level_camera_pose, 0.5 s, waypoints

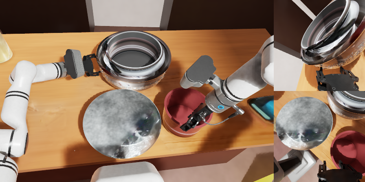R 194 517 287, -19 97 13, 63 2 77, 44. L -139 611 617, 55 48 68, 20 71 -67, 62. Camera 686, 5 79 61, 100 -6 0
R548629322481597513563502577044 L465653404555548568520571433062

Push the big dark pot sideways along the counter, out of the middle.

R539630305435576510559541570062 L486651407557547567520571433062
